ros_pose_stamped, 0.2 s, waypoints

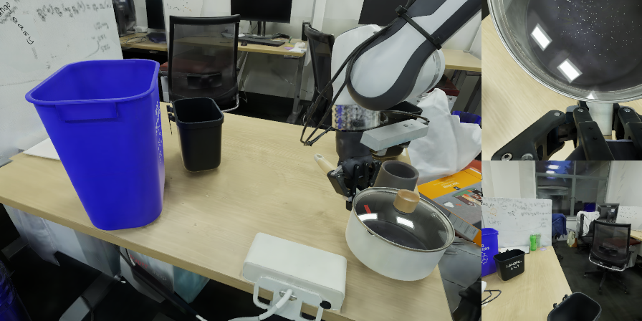R 452 11 71, -29 7 -95, 21 98 1, 23. Camera 259 506 465, 64 -55 -53, -64 -77 2
pose: {position: {x: 0.4521, y: 0.0108, z: 0.0709}, orientation: {x: -0.105, y: -0.983, z: -0.022, w: 0.148}}
gripper: {position: 0.0228}

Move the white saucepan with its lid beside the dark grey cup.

pose: {position: {x: 0.4520, y: 0.0098, z: 0.0629}, orientation: {x: -0.087, y: -0.986, z: -0.011, w: 0.144}}
gripper: {position: 0.0000}
